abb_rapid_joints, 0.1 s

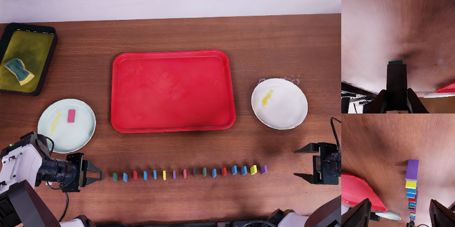R joints -51 85 55 -78 -30 37, 176 -329 115, 21 52 -83, -98 9 -19, 54. L joints 27 87 41 -64 35 -53, 172 233 58, 1 -63 -77, 100 -5 5, 19. Camera 27 28 902, 36 -1 -93, -4 -100 0
T_ROB_R: MoveAbsJ [-51.0,84.8,54.7,-77.8,-29.5,37.4], vmax, fine, tool0;
T_ROB_R: g_MoveTo 53.5;
T_ROB_L: MoveAbsJ [27.2,87.4,40.8,-63.6,34.5,-52.6], vmax, fine, tool0;
T_ROB_L: g_MoveTo 19.3;

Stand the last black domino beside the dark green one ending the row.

T_ROB_R: g_MoveTo 54.0;
T_ROB_L: MoveAbsJ [28.5,88.3,39.5,-61.2,36.3,-52.8], vmax, fine, tool0;
T_ROB_L: g_MoveTo 13.3;
